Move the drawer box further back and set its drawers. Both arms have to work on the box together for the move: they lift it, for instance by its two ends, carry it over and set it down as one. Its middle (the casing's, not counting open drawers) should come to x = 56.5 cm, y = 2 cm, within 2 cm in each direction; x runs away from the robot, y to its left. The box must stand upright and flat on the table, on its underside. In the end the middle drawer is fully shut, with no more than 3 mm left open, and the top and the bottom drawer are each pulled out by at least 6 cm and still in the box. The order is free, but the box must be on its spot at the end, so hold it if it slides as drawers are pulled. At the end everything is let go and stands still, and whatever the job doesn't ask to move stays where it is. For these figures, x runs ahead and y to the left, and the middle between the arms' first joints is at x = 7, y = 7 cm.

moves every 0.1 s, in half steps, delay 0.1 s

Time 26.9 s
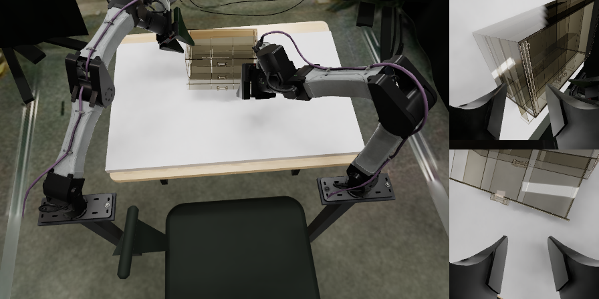C563 R513710407454564562589533533057 L468707453573565522568429483056

R491500510556554476500 L493546473486502513500
R488514513554556475500 L489558470483502516500
R481504518556554478500 L486570467480500519500
R471488531557552482500 L482578466480500521500
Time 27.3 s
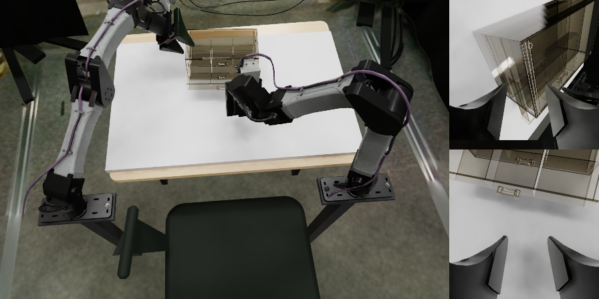C563 R504717401475553581597509524057 L468708453573565522568429483056

R473480538556548486500 L479586463477500525500
R487480540546544490500 L478590465477500525500
R507482543535536493500 L478590465477500525500
R516478546526528497500 L478590465477500525500
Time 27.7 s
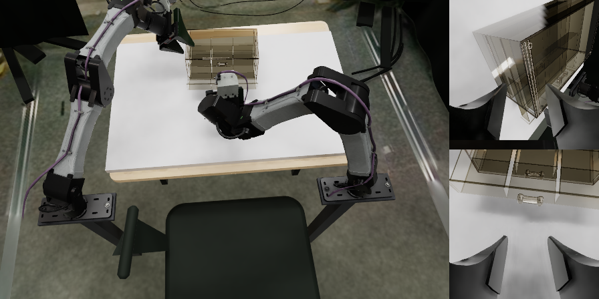C563 R496719404489538592599498512057 L468708453573564522568429483056

R518480546521522499500 L478590465477500525500
R518484542517516498500 L478590465477500525500
R520488541514516495500 L478590465477500525500
R522488539512514495500 L478590465477500525500
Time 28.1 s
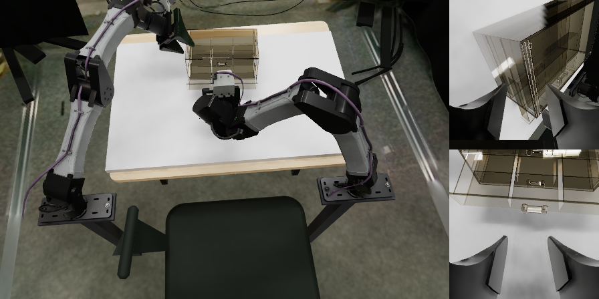C563 R494719408491534594600500509057 L468708453573564522568429483056

R520488539512514495500 L478590465477500525500
R519490536512514493500 L478590465477500525500
R520494534510512492500 L478590465477500525500
R522492527510512492500 L478590465477500525500
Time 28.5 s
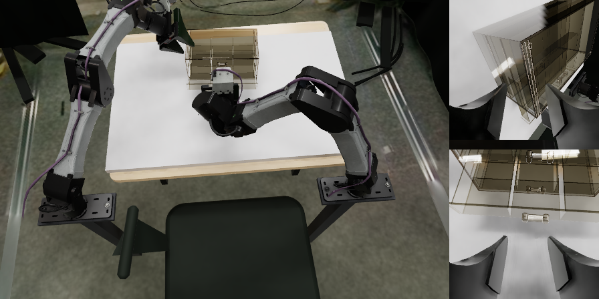C563 R493719410492533594600500508057 L468708453573564522568429483056

R525490523510512494500 L478590465477500525500
R523488521510512494500 L478590465477500525500
R526490519508512494500 L478590465477500525500
R526490519508512494500 L478590465477500525500
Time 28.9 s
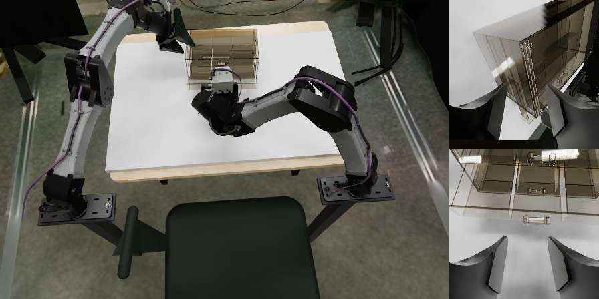C563 R493719411492533594600500508057 L468708453573564522568429483056

R526490519508512494500 L478590465477500525500
R524492517508512494500 L478590465477500525500
R518494511507508496500 L478590465477500525500
R509496505505504497500 L478590465477500525500
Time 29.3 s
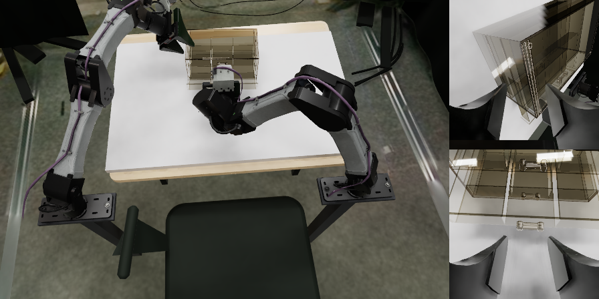C563 R495718413496531595600498505057 L468708453573564522568429483056

R504498501 L478590465477500525500
R504500499 L478590465477500525500
R502502499 L478590465477500525500
R502504499 L478590465477500525500
